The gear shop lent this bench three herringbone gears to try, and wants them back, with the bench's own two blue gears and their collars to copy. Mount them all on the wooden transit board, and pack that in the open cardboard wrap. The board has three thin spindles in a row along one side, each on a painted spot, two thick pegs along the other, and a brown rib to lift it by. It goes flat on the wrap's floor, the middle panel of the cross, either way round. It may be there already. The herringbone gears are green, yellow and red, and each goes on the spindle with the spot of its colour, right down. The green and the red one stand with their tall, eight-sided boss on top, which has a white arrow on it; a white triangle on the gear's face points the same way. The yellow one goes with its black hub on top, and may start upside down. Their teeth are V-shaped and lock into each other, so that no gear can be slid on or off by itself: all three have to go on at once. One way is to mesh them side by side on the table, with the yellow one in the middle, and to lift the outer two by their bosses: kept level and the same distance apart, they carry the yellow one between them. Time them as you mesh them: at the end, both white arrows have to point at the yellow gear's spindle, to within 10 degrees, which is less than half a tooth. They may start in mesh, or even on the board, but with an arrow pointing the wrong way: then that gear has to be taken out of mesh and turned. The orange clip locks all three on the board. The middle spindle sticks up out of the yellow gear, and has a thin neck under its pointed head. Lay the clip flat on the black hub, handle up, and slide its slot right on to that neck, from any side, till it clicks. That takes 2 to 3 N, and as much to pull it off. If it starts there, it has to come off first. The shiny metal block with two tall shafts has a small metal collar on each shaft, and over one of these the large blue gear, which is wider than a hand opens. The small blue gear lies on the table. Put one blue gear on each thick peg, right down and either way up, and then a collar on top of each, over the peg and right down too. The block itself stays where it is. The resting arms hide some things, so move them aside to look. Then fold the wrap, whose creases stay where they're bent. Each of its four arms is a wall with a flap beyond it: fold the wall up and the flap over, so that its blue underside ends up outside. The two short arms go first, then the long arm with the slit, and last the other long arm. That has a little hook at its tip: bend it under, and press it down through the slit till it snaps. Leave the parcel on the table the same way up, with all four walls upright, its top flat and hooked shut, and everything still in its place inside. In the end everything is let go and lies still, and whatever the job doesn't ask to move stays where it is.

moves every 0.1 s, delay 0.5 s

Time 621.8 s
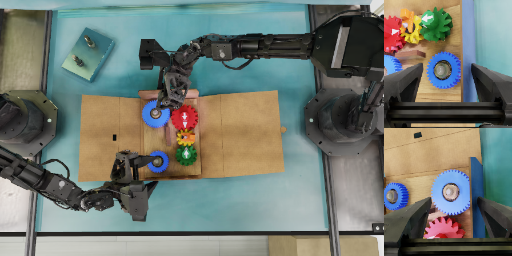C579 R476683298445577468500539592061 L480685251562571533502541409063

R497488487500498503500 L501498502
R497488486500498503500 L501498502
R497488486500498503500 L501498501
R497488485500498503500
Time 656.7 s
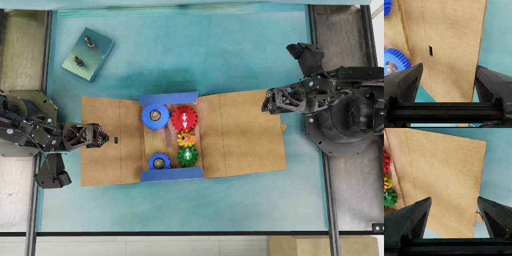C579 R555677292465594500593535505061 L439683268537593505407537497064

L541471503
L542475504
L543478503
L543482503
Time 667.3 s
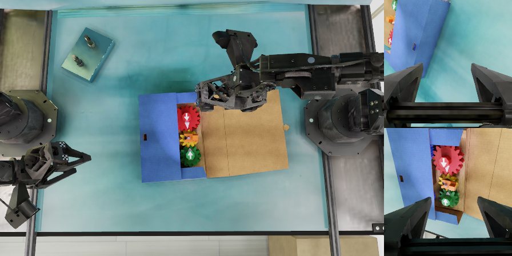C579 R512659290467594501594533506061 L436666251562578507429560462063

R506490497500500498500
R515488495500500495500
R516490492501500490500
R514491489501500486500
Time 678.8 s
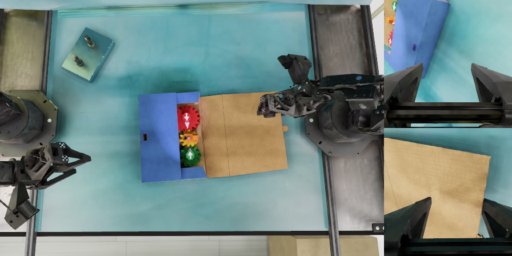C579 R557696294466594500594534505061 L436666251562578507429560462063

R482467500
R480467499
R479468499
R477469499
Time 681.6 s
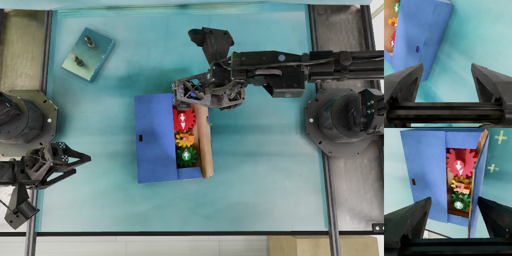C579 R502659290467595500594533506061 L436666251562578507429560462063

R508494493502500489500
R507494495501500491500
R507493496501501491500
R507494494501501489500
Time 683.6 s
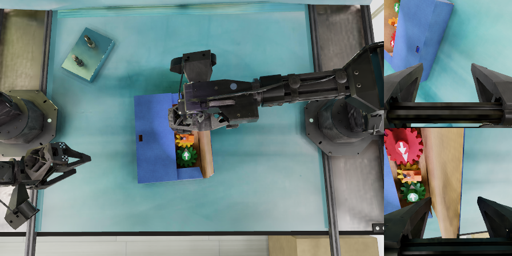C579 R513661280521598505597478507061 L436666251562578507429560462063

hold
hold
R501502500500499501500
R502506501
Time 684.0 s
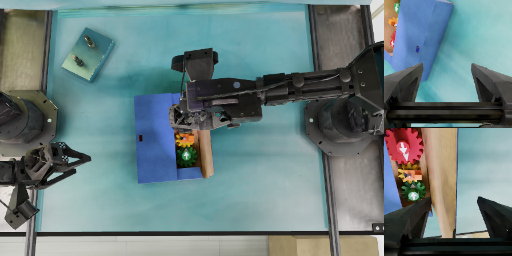C579 R514659280520598505598480506061 L436666251562578507429560462063

R503506501
R503508501500499501500
R504510501
R504508501500498501500
R504507501
R503505501
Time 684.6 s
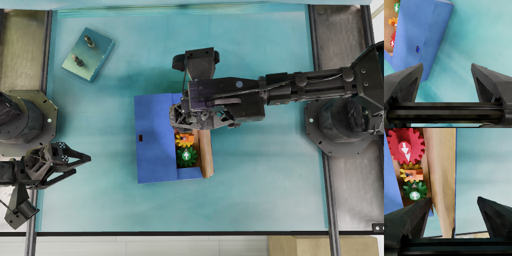C579 R513659280518598505598481506061 L436666251562578507429560462063

R501507501
R500508500
R499510500
R499513500
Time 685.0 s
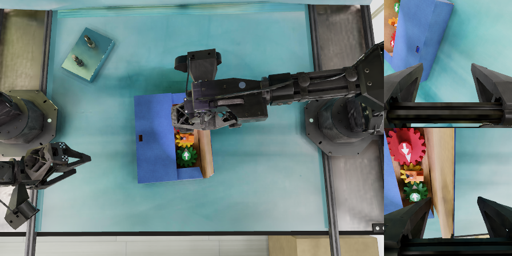C579 R514661280516599505598484507061 L436666251562578507429560462063

R500514500
R500515501500500497500
R501515501500499497500
R501516501500499497500
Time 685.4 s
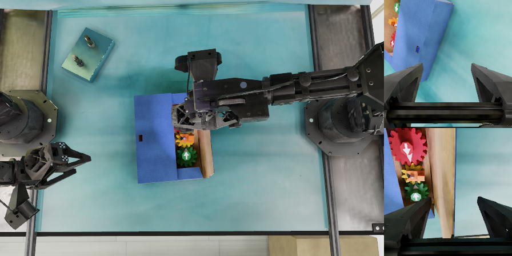C579 R513661280515599505599485507061 L436666251562578507429560462063

R502516500500499497500
R502516500500499496500
R502516500500499496500
R502516500500499497500
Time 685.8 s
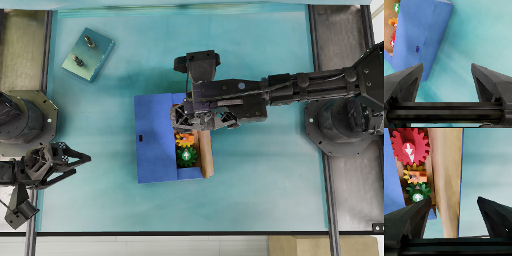C579 R512662280514599505599486507061 L436666251562578507429560462063

R502516500
R502515500
R502514501500499497500
R503512500500499497500
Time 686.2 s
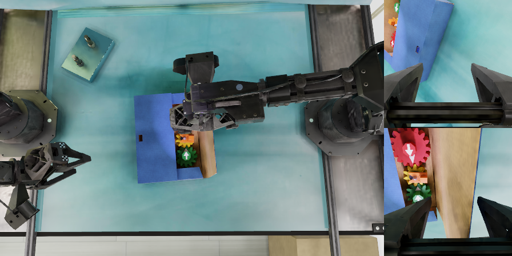C579 R512664280514599505599485507061 L436666251562578507429560462063

R500500500500500500500
R500500500
hold
hold
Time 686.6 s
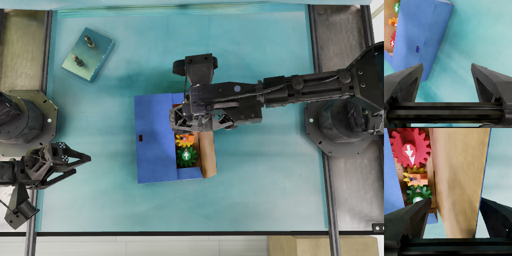C579 R512666280514599505599485507061 L436666251562578507429560462063

R500495500
R500490501
R494485498499500504500
R488484497499499509500
R482484496499499514500
R478485495498499516500
R474488495498499518500
R473490495498499519500
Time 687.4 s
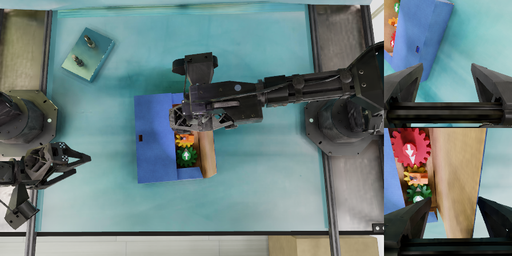C579 R512664280514599505599486507061 L436666251562578507429560462063

R472494495499499518500
R473496495499500516500
R473501495499499510500
R472505496499499505500
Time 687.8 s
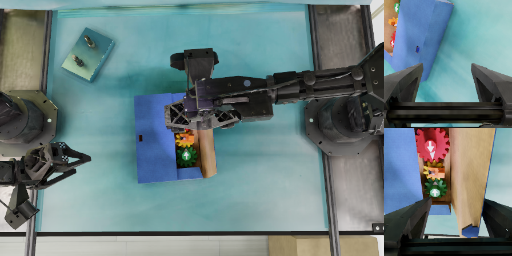C579 R505658280498600504600502507061 L436666251562578507429560462063

R470510495
R469512495
R470515496
R471516496
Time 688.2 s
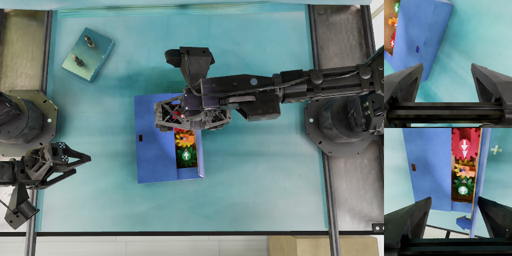C579 R495655279478597502597522507061 L436666251562578507429560462063

R473519496
R474521496
R475521496
R475521496
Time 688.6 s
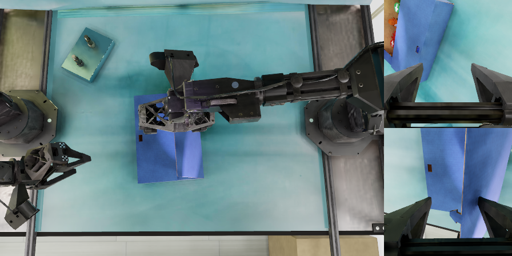C579 R486657278475597501597525507061 L436666251562578507429560462063

R476523496
R478524497
R484517497
R487516497
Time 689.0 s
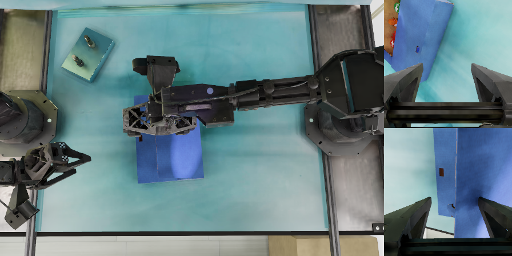C579 R477662277475597501597525507061 L436666251562578507429560462063

R488517497
R488517497
R491513497
R493511497
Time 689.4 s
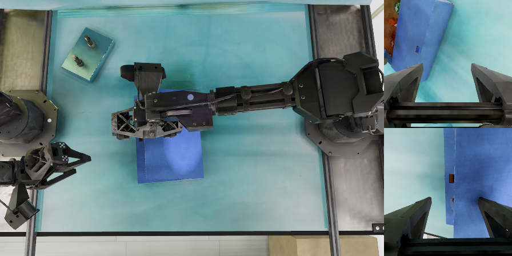C579 R470669276476597501597524507061 L436666251562578507429560462063

R493511497
R494513497
R494513497
R494511497
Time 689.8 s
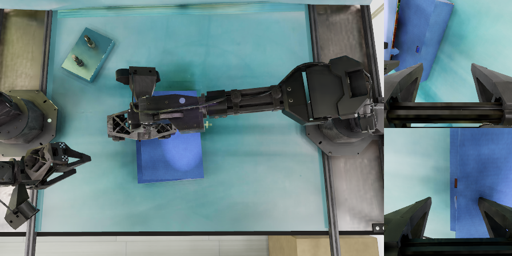C579 R467673276475597501597525507061 L436666251562578507429560462063

R494511497
R496509497
R497507498
R498505498
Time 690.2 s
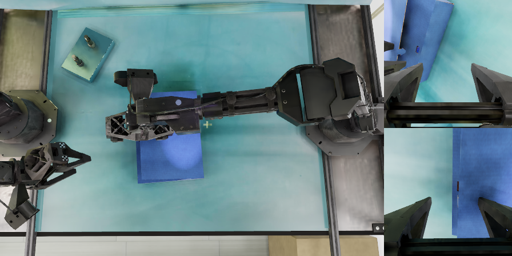C579 R465676276475597501597525507061 L436666251562578507429560462063

R498505498
R498504497
R499504498
R499504498
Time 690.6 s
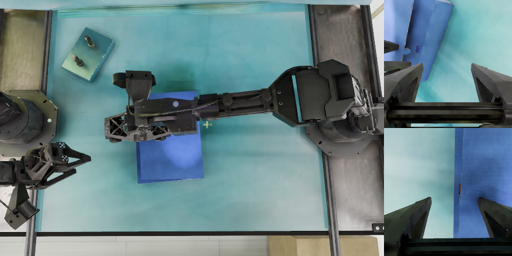C579 R464678276475597501597525507061 L436666251562578507429560462063

R500502498
R500501498
R500502498
hold
hold
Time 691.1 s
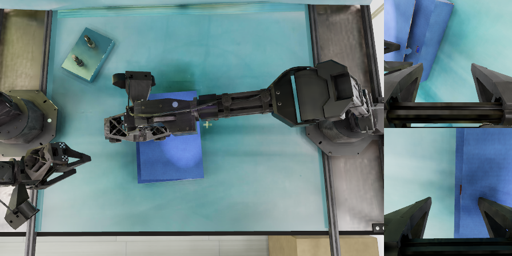C579 R464679276475597501597525507061 L436666251562578507429560462063

R501501498
hold
hold
R500499502
R500500503
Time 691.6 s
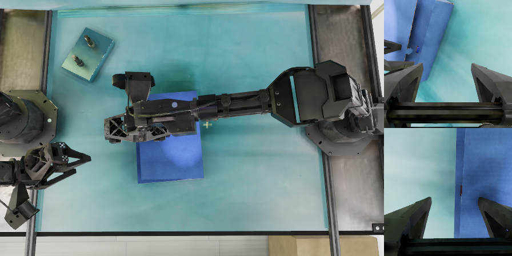C579 R463679275475597501597525507061 L436666251562578507429560462063

R500499503
R500499502
R500500502
hold
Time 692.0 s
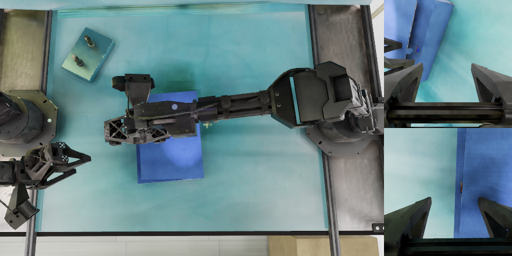C579 R463679274475597501596525508061 L436666251562578507429560462063

R500500502
hold
R500499502
R500499502
R499503501
R498505501501501499500
R498506501
R498506501
R499507500
R499507500
R499508500
R500510500
R500510499
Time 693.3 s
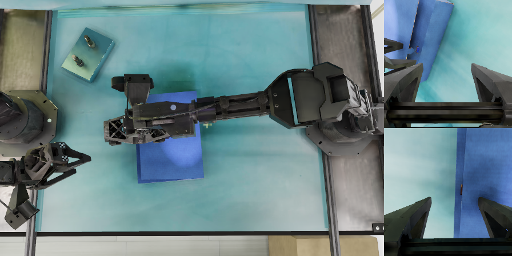C579 R463680275476597501597524508061 L436666251562578507429560462063

R501511499
R502511500
R502512500
R502513500
